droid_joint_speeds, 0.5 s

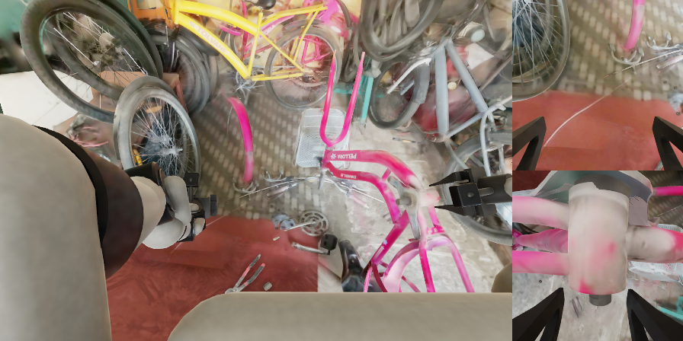R joints 34 75 36 -107 0 -35 -54, 446 -375 586, 44 47 -76, 81 15 57, 49. L joints -33 1 27 3 -17 -25 -8, 584 259 388, 81 0 -59, 0 -100 0, 90. Torso joints 349. Base. Camera 64 60 1074, 69 1 -72, 1 -100 -1

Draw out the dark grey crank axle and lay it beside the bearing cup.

[-0.01, 0.01, -0.01, -0.01, 0.00, 0.01, 0.01, 0.46, 0.00, 0.00, 0.00, 0.00, 0.00, 0.00, 0.00, 0.01, 0.000, 0.000, 0.000, 0.000]
